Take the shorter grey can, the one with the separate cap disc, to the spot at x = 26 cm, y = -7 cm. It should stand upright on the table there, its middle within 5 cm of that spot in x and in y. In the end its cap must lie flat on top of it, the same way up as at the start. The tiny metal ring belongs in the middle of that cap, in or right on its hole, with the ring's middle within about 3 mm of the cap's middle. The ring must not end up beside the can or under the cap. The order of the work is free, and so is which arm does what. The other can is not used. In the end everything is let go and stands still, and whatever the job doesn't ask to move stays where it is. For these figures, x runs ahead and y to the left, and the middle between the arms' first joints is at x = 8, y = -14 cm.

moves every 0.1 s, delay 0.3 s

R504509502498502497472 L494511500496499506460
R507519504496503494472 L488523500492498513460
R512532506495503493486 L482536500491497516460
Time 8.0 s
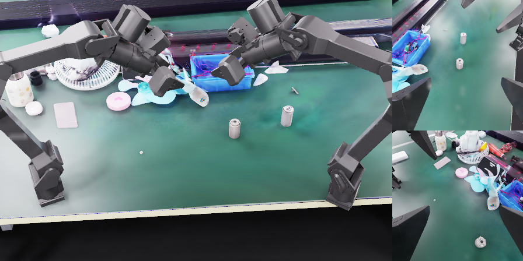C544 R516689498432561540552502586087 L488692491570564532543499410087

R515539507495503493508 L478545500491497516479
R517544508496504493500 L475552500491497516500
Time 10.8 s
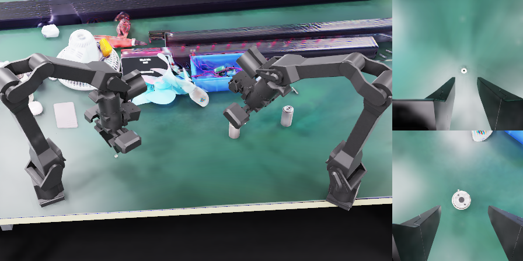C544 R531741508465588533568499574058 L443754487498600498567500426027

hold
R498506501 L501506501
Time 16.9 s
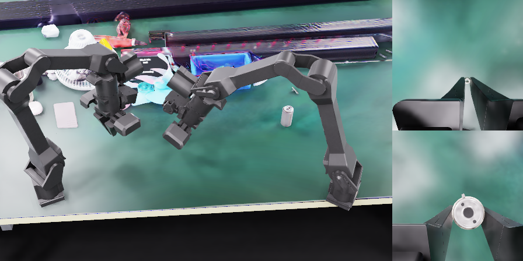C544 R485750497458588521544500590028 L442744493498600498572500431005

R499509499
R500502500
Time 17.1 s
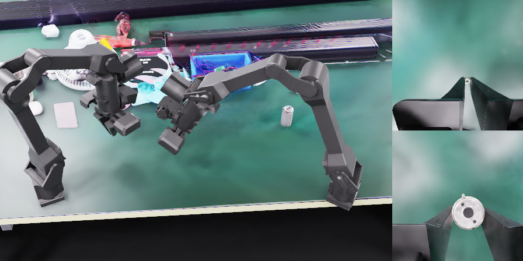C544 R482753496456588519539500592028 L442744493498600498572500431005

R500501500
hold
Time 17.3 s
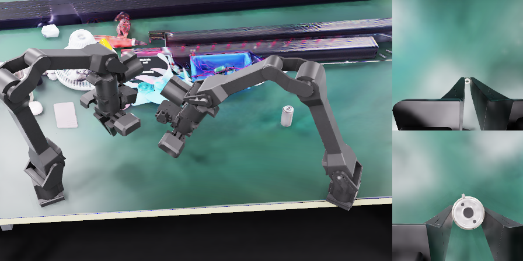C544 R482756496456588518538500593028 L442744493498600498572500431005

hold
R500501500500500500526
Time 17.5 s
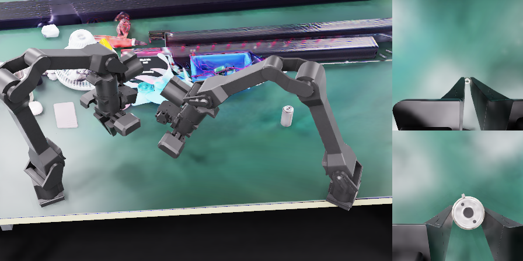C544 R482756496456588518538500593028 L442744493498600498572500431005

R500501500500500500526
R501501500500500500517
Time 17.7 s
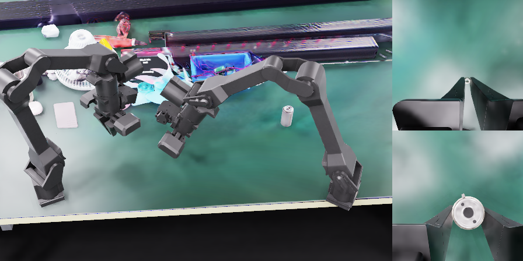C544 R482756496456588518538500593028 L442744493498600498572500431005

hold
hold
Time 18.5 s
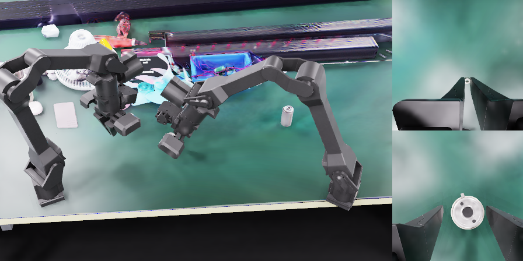C544 R482756496456588518538500593053 L442744493498600498572500431005

R533470487 L510499499500503500500
R539473485 L521497498500507500500
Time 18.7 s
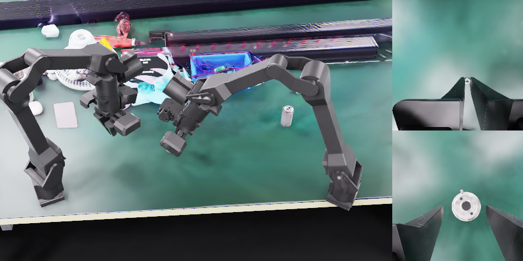C544 R484752495456588518538500593053 L442744493498600498572500431005

R544480482 L536493496500509500500
R546485481 L545491494500509500500
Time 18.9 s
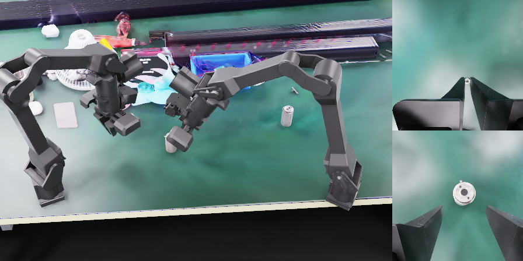C544 R489746493455588519538500593053 L443744493498600498572500431005

R547488481 L553491495500509500500
R547487481 L556492497500509500500
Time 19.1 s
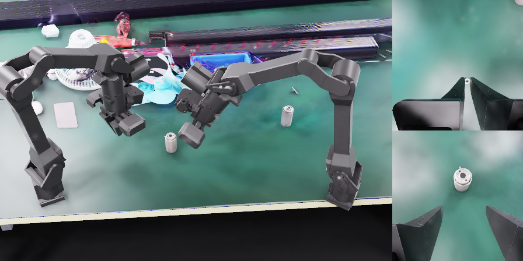C544 R497740490455588519538500593053 L448743492498600498568500427005

R540490484 L550496503500508500500
R533492487 L542499508500508500500
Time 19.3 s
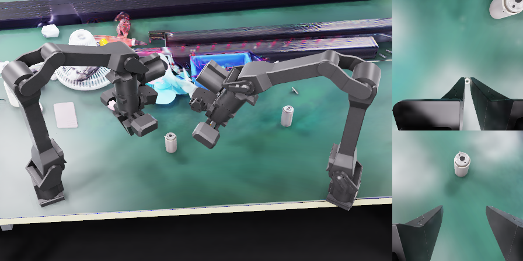C544 R506737486455588519538500593053 L458742491498600498563500422005

R518496493 L529501509500509500500
R506499497 L519502508500509500500
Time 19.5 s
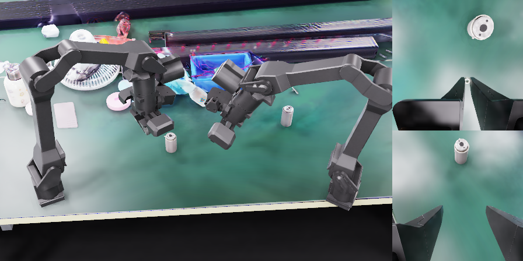C544 R515734482455587519538500593053 L469741491498600499558500419005

L509502505500506500500
L502501501
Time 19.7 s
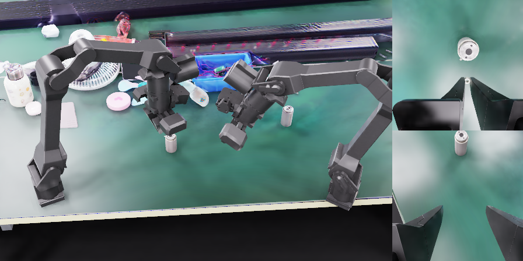C544 R521733480455587519538500593053 L477741492498600499554500416005

hold
hold
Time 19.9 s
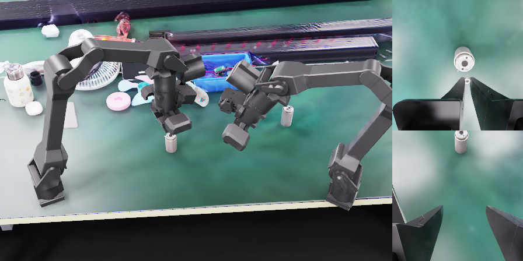C544 R522732480455588519538500593053 L480741494498600499549500413005

hold
hold
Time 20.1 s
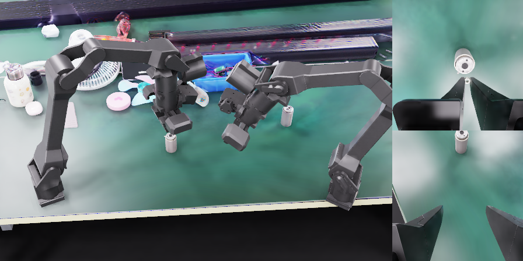C544 R522732480455588518538500593053 L480742494497600498547500412005

L503505502
L506510504
L506512504
L504511503
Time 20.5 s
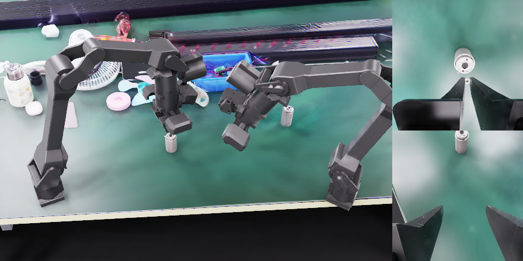C544 R522732480455588518538500593053 L480742494497600498548500412005

L502509501
L500507500
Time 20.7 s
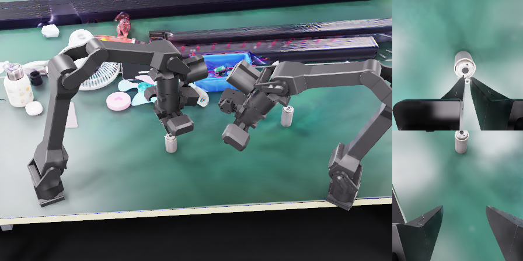C544 R522732480455587518538500593053 L481744495497600498548500412005

L500503500
hold
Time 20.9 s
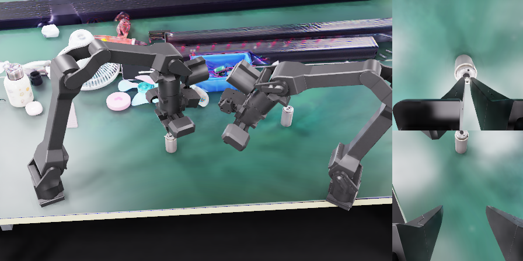C544 R522732480455587518538500593053 L482746495498600499548500412005

hold
hold
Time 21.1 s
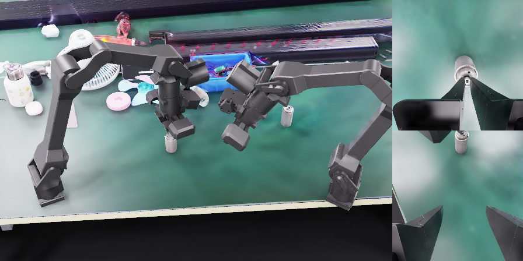C544 R522732480455587518538500593053 L482747495498600499548500412005

hold
L500500500500500500515
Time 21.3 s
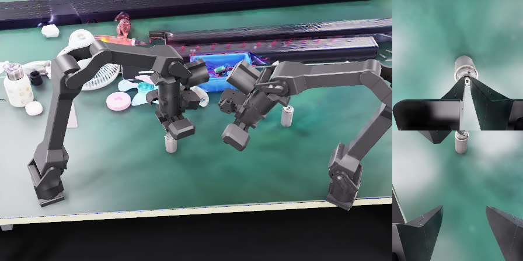C544 R522732480455587518538500593053 L482747495498600499548500412005

L500500500500500500515
L500500500500500500509
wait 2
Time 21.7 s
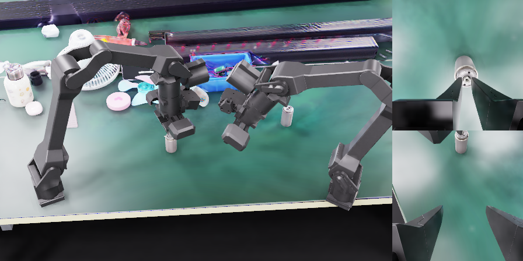C544 R522732480455587518538500593053 L482747495498600499548500412017

hold
hold
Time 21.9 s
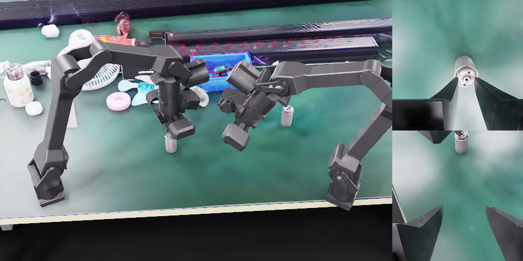C544 R522732480455587518538500593053 L482747495498600499548500412020

L500494500
L500487500
L496475497
L491466495
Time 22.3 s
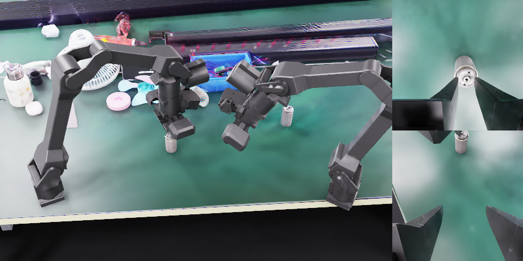C544 R522732480455587518538500593053 L482747495498600499548500412020

L489468494
L488475493
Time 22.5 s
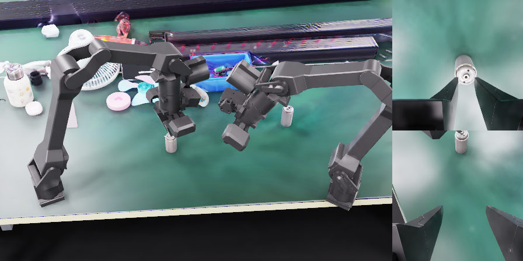C544 R522732480455587518538500593053 L482744495498600499548500412020

L493487496
L498495499
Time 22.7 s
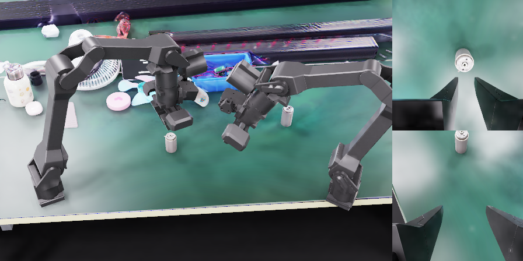C544 R522732480455587518538500593053 L480737494497600498548500412020

hold
hold
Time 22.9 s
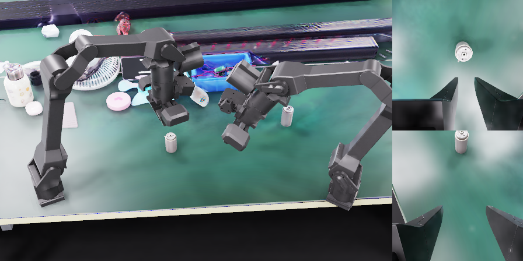C544 R522732480455587518538500593053 L477733493497600498548500412020

hold
hold
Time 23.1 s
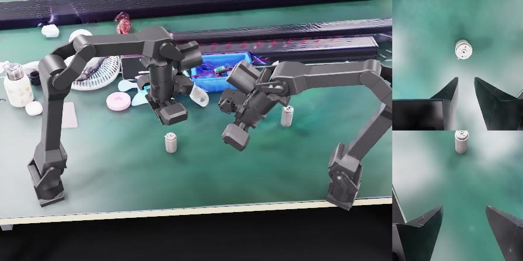C544 R522732480455587518538500593053 L477732493497600498548500412020

hold
hold
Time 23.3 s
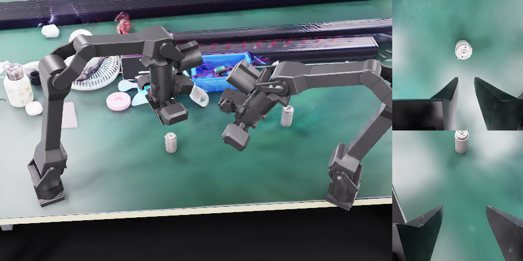C544 R522732480455587518538500593053 L477732493497600498548500412020

hold
hold
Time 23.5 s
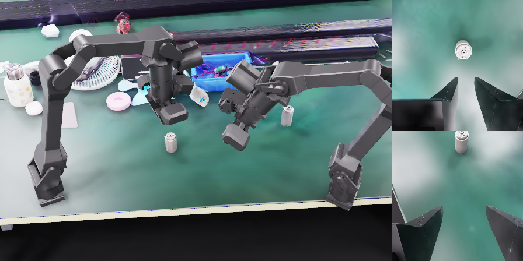C544 R522732480455587518538500593053 L477732493497600499548500412020

hold
hold
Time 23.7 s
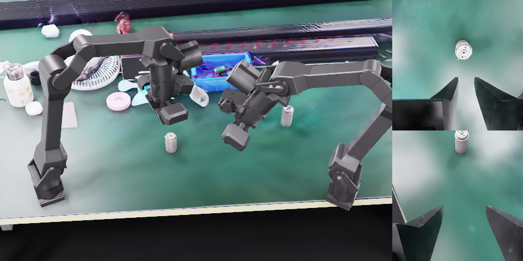C544 R522732480455587518538500593053 L477732493498600499548500412020

hold
hold
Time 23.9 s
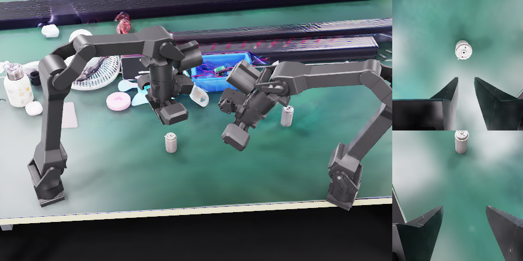C544 R522732480455587518538500593053 L477732493498600499548500412020

hold
hold
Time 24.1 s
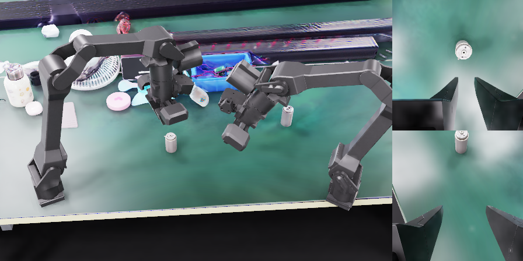C544 R522732480455587518538500593053 L477732493498600499548500412020

done
